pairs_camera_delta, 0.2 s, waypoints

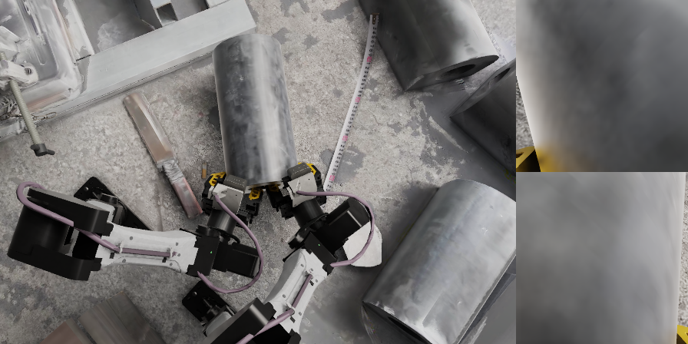R 63 4 841, -37 -76 53, 91 -40 7, 60. L -42 22 840, 30 -78 54, 95 30 -10, 65. Camera 915, 0 -11 -99

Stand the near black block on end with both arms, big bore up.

R: position x=+0 y=-15 z=-46 rotation rx=+3.0 ry=+2.0 rz=-1.1 grip=-42 | L: position x=-4 y=-20 z=-45 rotation rx=+7.8 ry=+1.9 rz=-1.1 grip=-40
